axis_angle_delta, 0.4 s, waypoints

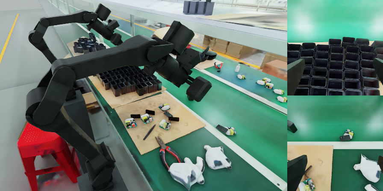R 353 -305 280, 75 0 -66, -1 -100 -1, 86. L 354 305 274, 74 1 -67, 1 -100 0, 86. Camera -23 -642 568, 41 72 -56, 87 -50 -1

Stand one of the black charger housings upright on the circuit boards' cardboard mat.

left position: 1.1 -1.9 -1.6; rotation: 0.53 0.46 -0.72 11.5
